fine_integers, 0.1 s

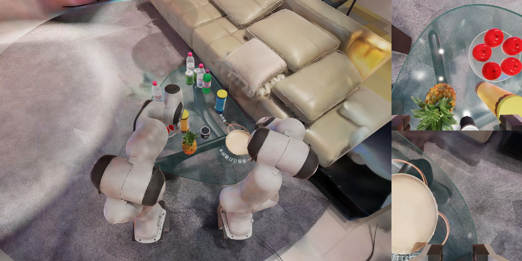R 348 -473 150, 8 16 -98, -48 -86 -18, 27. L 435 76 305, 3 2 -100, 99 10 3, 78. Camera -192 -14 1268, 51 -1 -86, -3 -100 0
34791,-47266,14986,-28723,7475,-623,2653,43488,7630,30468,20943,23272,508,7790

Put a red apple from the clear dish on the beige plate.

32931,-47421,19017,-29012,7946,-599,2589,45613,10244,28447,21999,22347,76,7784
